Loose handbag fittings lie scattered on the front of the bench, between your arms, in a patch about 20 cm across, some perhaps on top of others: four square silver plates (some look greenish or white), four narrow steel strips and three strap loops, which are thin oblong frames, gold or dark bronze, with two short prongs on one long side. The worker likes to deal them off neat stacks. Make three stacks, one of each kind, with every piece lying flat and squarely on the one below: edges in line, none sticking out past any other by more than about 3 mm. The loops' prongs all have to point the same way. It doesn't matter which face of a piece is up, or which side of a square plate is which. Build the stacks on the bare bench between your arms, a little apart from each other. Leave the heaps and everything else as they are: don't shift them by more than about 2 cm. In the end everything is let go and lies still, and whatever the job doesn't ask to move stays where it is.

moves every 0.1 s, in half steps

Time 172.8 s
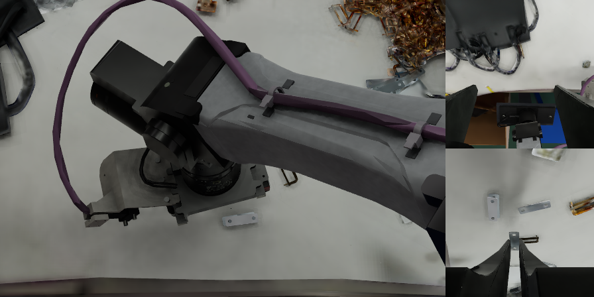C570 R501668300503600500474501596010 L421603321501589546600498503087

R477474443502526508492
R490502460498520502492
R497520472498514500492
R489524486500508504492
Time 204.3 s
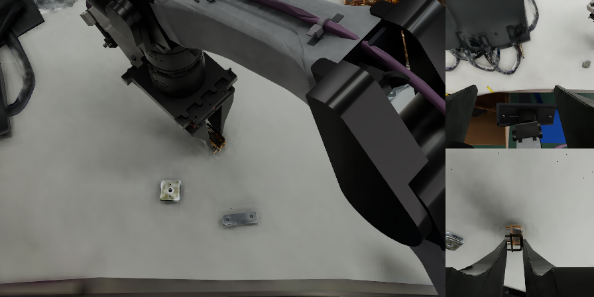C570 R491674320501600498569500572018 L421603321501589546600498503087

R502504500
hold
hold
hold
R500500500500500500516
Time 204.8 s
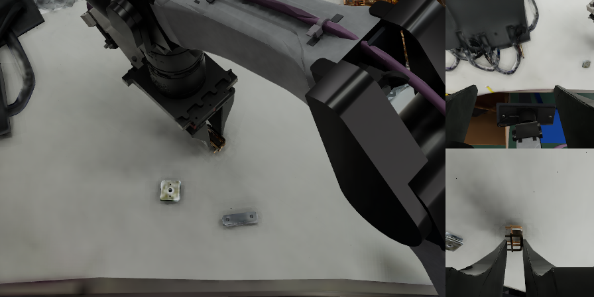C570 R491674320502600498569500572018 L421603321501589546600498503087

R500500500500500500516
R500500500500500500514
hold
R498492506502502502500
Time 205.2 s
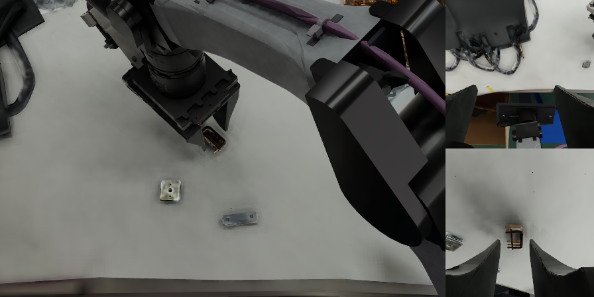C570 R491674320502600498569500572033 L421603321501589546600498503087

R498482510502502504500
R497468512504502504500
R495454514504502506500
R507438482502520504500
R522426449502540502500
R543424404502572502524
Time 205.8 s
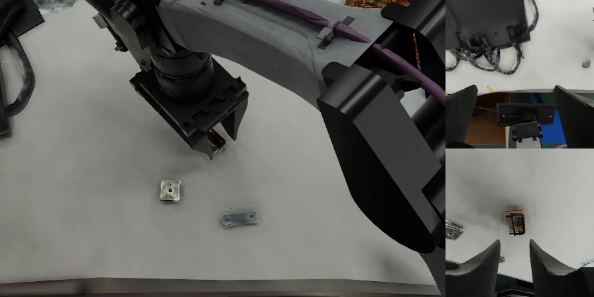C570 R495671314505600495576500565038 L421603321501589546600498503087

R552426377504596504524
R539452392506598508513
R520480421508592510500
R502508458506564506500
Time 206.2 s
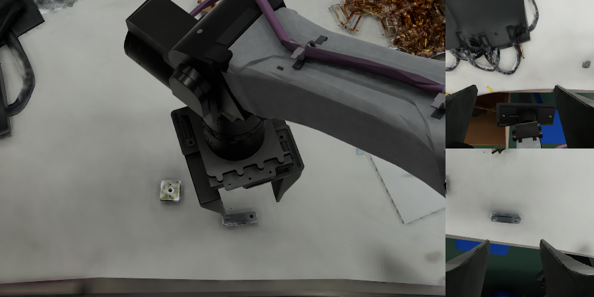C570 R503667296504600496596498528056 L421603321501589546600498503087

R495522482502538504500
R484524503504520506500
R484524509504512506500
R490516504502508504500
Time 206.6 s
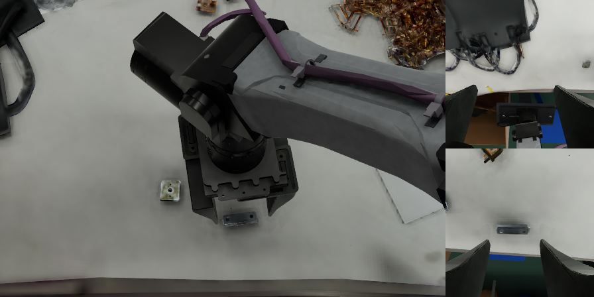C570 R501671296500600498599500517056 L421603321501589546600498503087

R498508500
hold
R496496500
R498496500
